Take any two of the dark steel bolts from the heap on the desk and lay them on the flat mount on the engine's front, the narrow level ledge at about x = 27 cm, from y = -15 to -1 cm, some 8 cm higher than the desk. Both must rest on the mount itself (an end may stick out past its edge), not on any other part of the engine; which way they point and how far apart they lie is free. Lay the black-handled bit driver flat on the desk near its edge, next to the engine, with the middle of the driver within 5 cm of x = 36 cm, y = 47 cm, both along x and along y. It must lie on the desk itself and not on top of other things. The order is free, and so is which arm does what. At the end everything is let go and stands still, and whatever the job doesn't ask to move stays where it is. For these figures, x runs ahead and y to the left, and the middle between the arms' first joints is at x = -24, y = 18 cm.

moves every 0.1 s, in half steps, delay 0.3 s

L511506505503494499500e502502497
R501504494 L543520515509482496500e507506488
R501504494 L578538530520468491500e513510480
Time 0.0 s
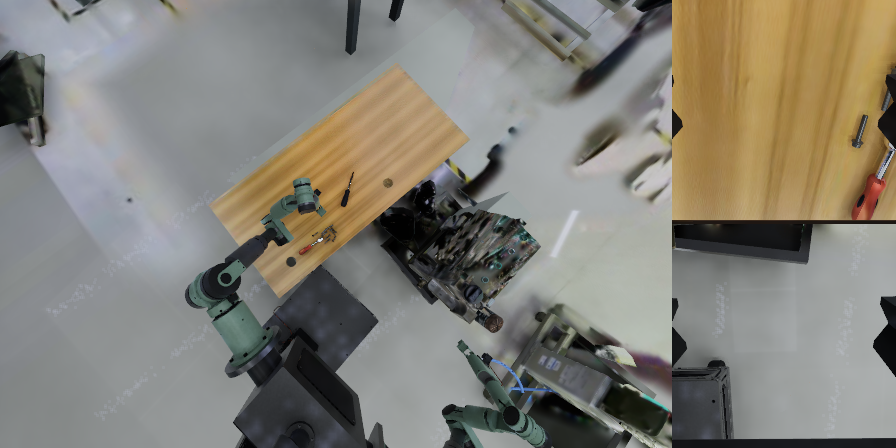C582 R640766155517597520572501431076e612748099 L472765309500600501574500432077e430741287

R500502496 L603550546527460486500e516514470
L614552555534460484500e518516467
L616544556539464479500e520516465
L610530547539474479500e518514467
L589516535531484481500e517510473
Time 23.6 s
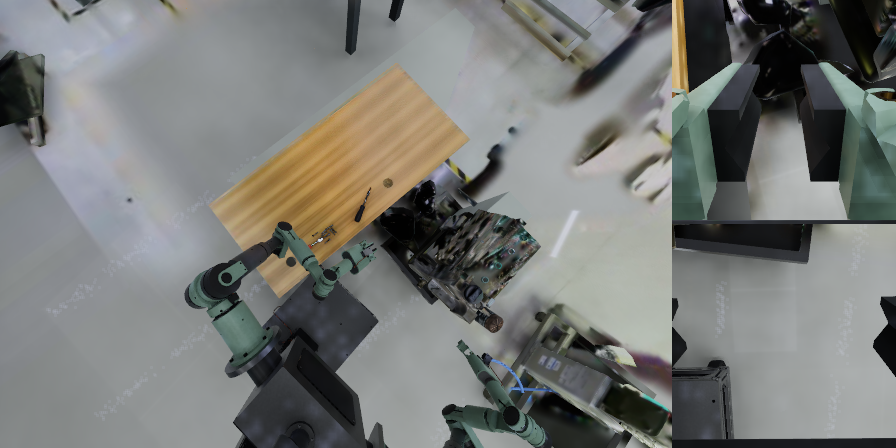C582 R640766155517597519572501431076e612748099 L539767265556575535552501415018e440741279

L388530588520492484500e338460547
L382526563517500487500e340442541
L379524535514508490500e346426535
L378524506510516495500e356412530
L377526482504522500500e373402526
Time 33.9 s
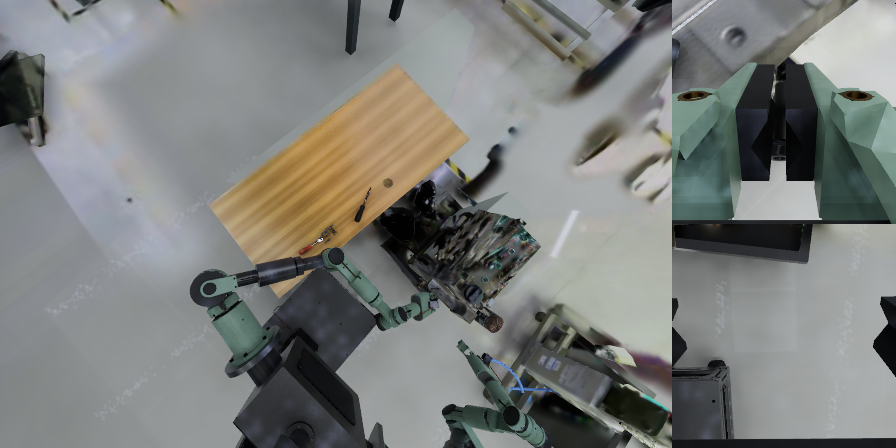C582 R640766155517597519572501431076e612748099 L612777202567575502505499400005e497708250

hold
hold
hold
hold
L506474501501500494496
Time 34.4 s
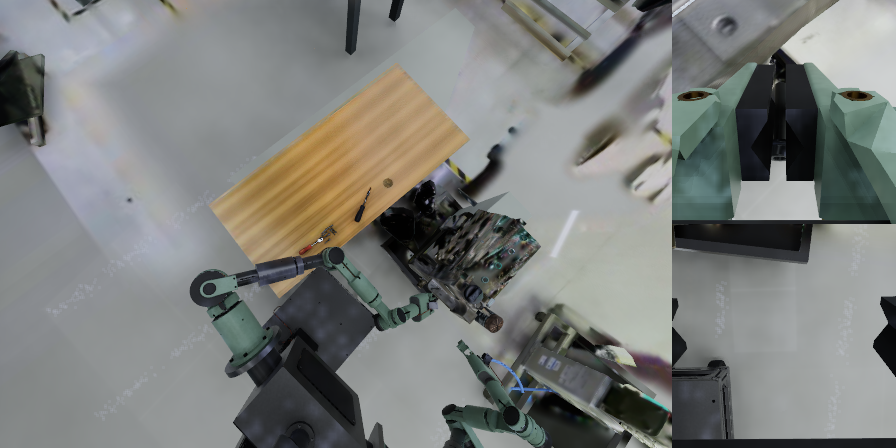C582 R640766155517597519572501431076e612748099 L611777201566575502505499400005e497707251

L512448503503500488496
L515464507503500492496
L515492510e511476505
L514502508e512474503
L515500507
L512502507
L510502506
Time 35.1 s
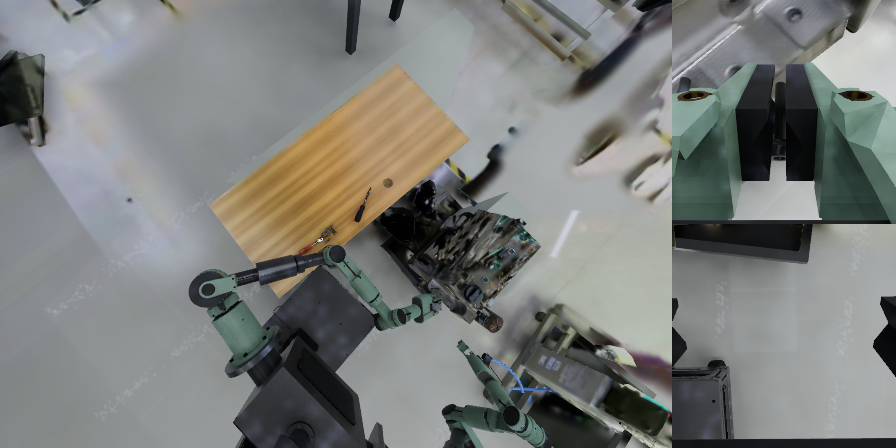C582 R640766155517597519572501431076e612748099 L614771202570571503505499400005e498705252

L508500505
L508500505e509478501
L508502503e511476502
L508498505
L507500504
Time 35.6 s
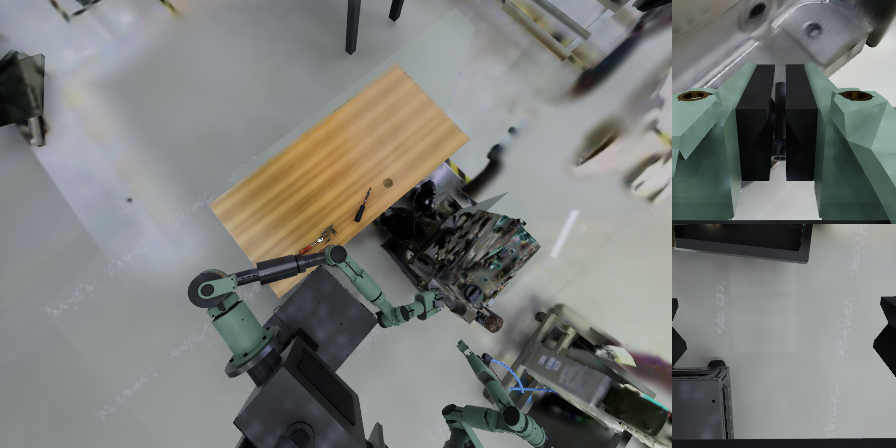C582 R640766155517597519572501431076e612748099 L617771205570571503505499400005e499702252

L505500503
L505500503
L505500503e507482500
L503502502e507480500
L505498503
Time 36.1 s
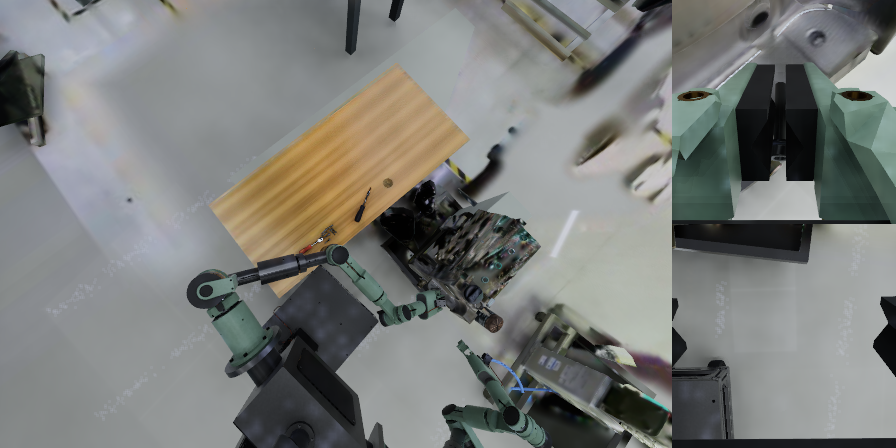C582 R640766155517597519572501431076e612748099 L619771205570571503505499400005e500699252

L505500503
L506500501
L504500500
L503500502
L503500502e507482500
